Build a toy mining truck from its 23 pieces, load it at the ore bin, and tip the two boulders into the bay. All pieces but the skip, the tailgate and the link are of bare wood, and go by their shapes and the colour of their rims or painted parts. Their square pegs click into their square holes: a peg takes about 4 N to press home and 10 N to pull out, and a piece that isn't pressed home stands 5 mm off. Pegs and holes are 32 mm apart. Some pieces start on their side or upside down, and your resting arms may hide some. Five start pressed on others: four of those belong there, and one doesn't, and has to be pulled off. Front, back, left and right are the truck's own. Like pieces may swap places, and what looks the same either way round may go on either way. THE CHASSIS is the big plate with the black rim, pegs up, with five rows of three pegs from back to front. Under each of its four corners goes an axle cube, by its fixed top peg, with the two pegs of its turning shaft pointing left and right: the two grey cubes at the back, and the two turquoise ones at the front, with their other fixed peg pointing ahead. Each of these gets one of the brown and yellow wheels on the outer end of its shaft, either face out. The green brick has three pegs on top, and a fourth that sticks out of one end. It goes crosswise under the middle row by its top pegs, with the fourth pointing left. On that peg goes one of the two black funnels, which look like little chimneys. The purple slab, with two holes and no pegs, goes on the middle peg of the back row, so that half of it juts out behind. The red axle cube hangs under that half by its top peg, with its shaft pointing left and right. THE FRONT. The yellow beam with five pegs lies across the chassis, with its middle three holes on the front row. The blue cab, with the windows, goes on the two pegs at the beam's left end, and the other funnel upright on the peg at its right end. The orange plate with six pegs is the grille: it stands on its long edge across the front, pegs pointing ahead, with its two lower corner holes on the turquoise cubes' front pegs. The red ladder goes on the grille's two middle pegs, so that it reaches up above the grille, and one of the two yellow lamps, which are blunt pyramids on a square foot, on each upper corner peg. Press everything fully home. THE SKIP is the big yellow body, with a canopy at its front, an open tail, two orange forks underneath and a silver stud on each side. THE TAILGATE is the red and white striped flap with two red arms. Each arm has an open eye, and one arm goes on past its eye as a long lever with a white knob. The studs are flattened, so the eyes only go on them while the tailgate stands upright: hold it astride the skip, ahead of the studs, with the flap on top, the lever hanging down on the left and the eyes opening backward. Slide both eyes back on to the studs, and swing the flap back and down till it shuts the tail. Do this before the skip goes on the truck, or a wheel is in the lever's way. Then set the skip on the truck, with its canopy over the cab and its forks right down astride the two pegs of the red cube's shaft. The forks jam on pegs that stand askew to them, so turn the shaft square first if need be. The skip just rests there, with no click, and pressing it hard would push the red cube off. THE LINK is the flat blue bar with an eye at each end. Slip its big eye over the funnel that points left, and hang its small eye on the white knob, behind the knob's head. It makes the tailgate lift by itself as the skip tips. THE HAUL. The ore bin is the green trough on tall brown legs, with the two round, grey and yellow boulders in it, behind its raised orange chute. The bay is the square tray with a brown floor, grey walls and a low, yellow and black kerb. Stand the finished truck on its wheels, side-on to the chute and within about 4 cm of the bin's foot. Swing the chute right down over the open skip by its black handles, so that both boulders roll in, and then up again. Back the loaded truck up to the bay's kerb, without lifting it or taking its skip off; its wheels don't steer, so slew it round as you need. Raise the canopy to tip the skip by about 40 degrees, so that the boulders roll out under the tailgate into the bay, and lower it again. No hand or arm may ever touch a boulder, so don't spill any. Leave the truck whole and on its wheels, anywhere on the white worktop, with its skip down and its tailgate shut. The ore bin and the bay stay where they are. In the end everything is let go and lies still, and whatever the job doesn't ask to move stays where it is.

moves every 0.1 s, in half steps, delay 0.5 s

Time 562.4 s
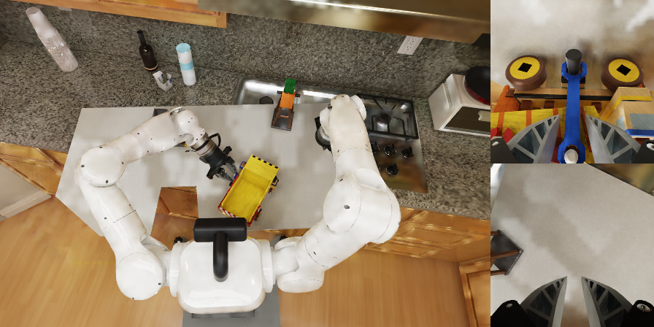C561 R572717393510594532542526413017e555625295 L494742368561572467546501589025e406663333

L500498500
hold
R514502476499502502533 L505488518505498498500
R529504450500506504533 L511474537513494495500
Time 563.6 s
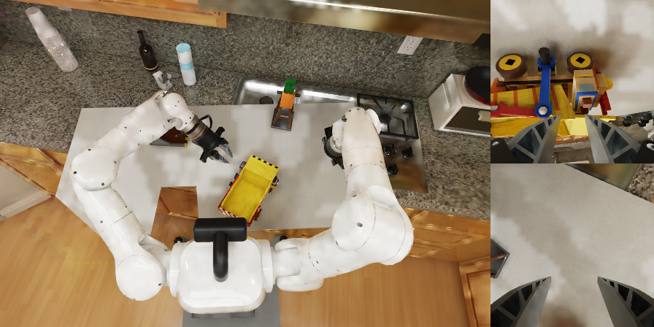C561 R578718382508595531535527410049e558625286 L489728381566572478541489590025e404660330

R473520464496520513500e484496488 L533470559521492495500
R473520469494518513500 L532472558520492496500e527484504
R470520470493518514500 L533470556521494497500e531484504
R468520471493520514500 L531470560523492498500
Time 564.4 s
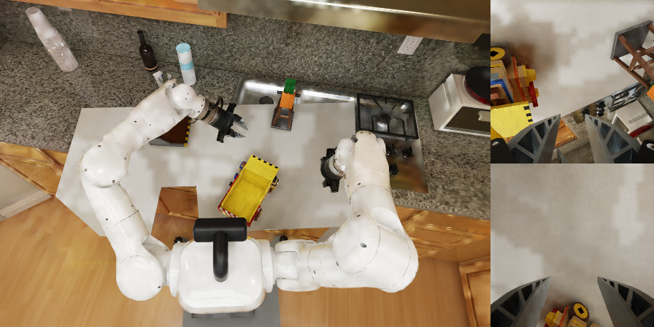C561 R570726363495597524502524403049e557624276 L504716405572569508529459586025e412656332

R462520481491518513500 L530474557521492499500
R457518488491520513500 L533472559521492499500
R455520487490520511500 L533472556521490499500
R445520498490518511500 L530474557521490497500
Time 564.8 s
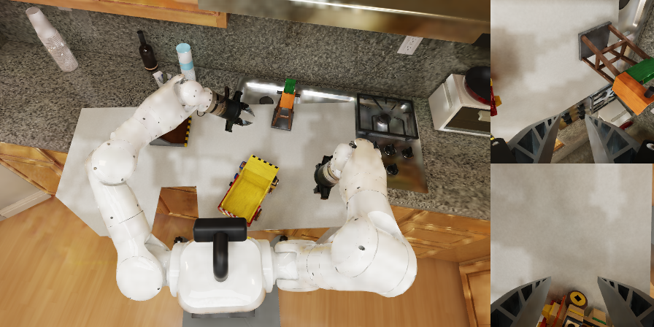C561 R564730358489597521485519403049e556624274 L511709417573565523523445580025e417654334

R438520512490518511500 L531474555522490500500
R444518515490516511500 L526478551520490501500
R457512519493510505500 L514488527512494499500
R470506525497506501500 L500498509
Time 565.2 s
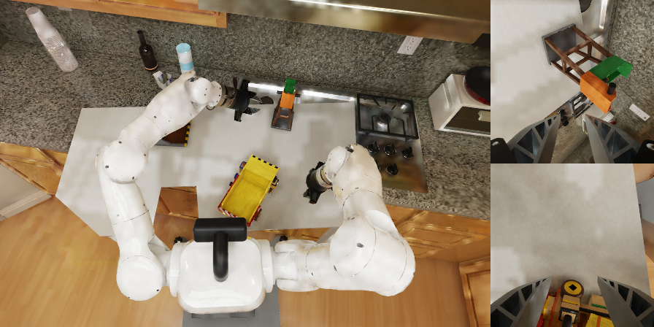C561 R556734355482597518470512405049e555624275 L517703429572559537518433572025e424654335

R477502524 L497504501
R481502520499502502500
R485502517
R488500514
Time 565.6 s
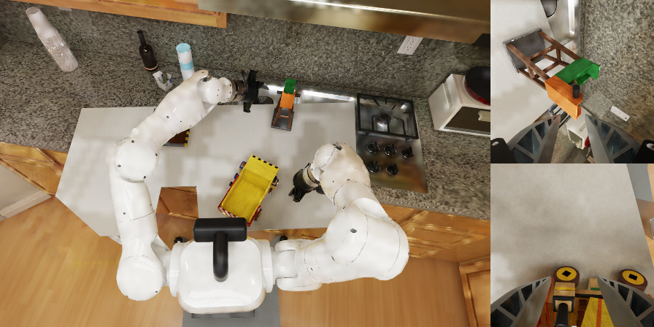C561 R544737357477596514458503409049e554623280 L524698438570552549513423563025e429654337

R489500513500502500500
R489500513
R490502511499502502500
R490502511
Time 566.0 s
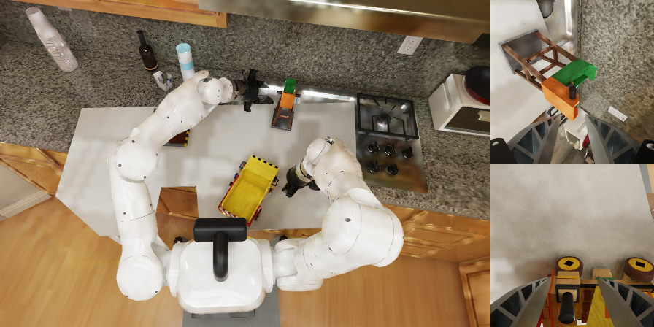C561 R539738361476596513456501410049e553623285 L524698439569552550512423563025e430654337

R494500508e491498509
R498500504
hold
hold
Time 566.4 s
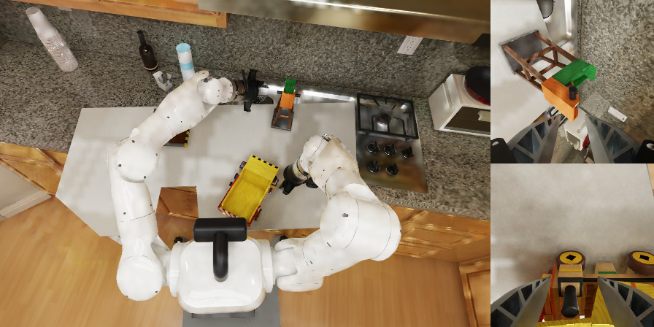C561 R537738363476596513455501411049e552623287 L523698439569552550512423563025e430654337

hold
R493506505
R486512511
R483526512
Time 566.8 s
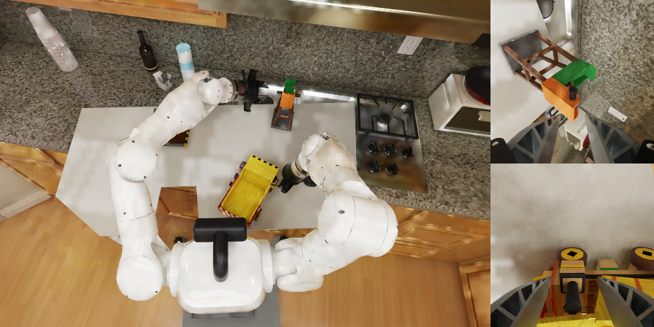C561 R536738364475596513454500411049e551623289 L523698439569552550512423563025e430654337

R488534507
R493524501
R491520500
R491522505
R491522500
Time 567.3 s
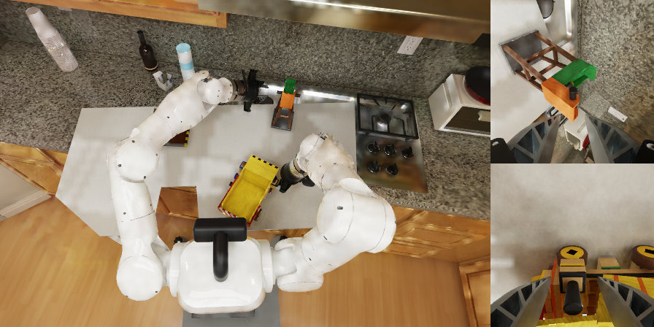C561 R535739365475596513454500411049e551623290 L523698439569552550512423563025e430654337

R493518501
R494512499
R494510499
R495510502
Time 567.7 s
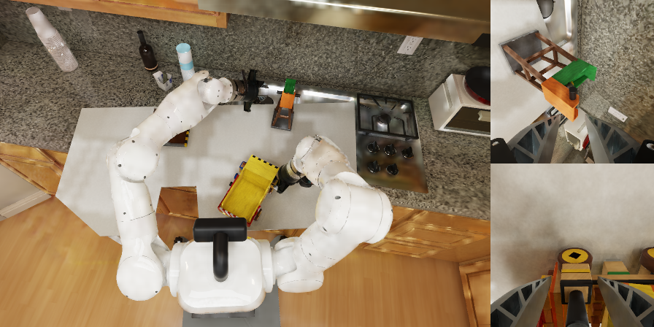C561 R533745366476596513454501411049e551624295 L523698439569552550512423563025e430654337

R495512502
R495512502
R496508500
R496504498
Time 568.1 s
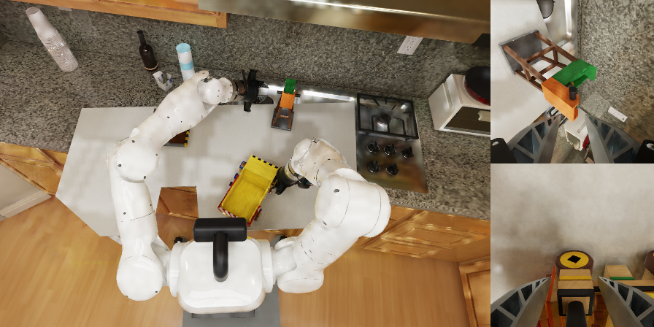C561 R532748367476596513454500411049e551624298 L523698439569552550512423563025e430654337

R496502498502498501460
R496500500502498501460
R498500499500500500464
R500500500500500500470
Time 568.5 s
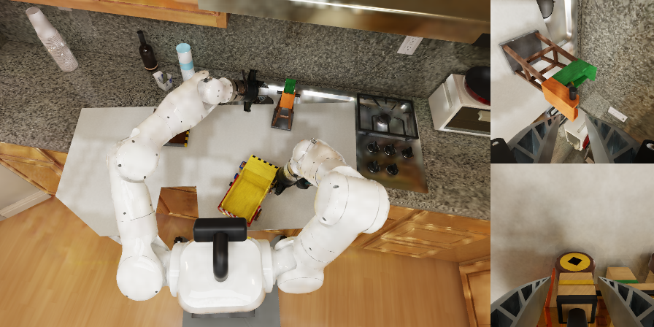C561 R532750367476596513454500411049e551625299 L523698439569552550512423563025e430654337

R500500500500500500470
R500500500500500500470
hold
hold
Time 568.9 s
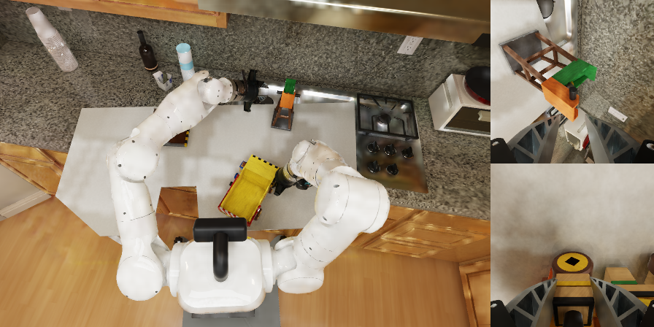C561 R531751367475596513454500411031e552625300 L523698439569552550512423563025e430654337

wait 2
R505500521500496500490
R511500541500492500490
R514500554500492500490
R512500553502492501490
R513500551502494501490
R513500551500494500490
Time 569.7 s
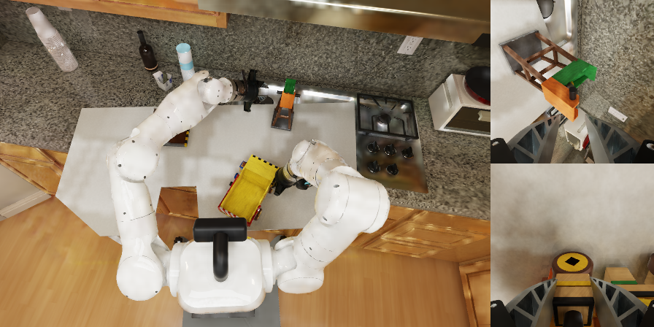C561 R532751367475596513455500411031e552625300 L523698439569552550512423563025e430654337

R517500560
R521500566502496501490
R522500560
R521500548
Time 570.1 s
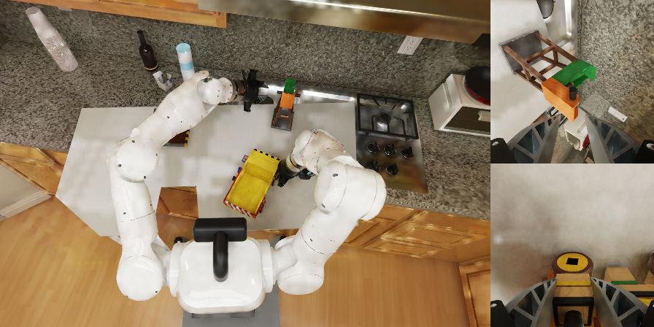C561 R535751376475596512460500409032e553628308 L523698439569552550512423563025e430654337

R526500546500506500490
R535500551500510500490
R543502548501516498490
R549500542501520498490
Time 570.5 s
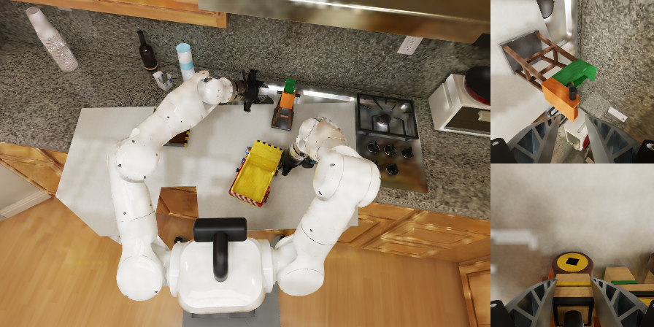C561 R538751388474596511462500407032e554633316 L523698439569552550512423563025e430654337

R546502529500520500490
R542502523500518500490
R548502517501522498490
R555502516499528497490
